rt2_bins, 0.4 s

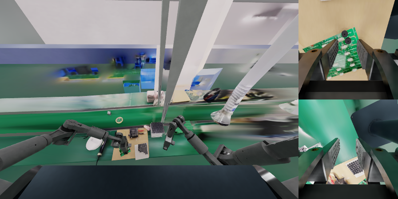R 312 -145 190, 0 0 -100, -92 39 0, 29. L 328 212 26, -1 0 -100, -99 -11 1, 35. Base. Camera 57 0 956, 73 -1 -68, 0 -100 1

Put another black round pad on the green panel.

0 128 128 128 128 128 128 159 124 129 130 129 129 127 188 128 128 128
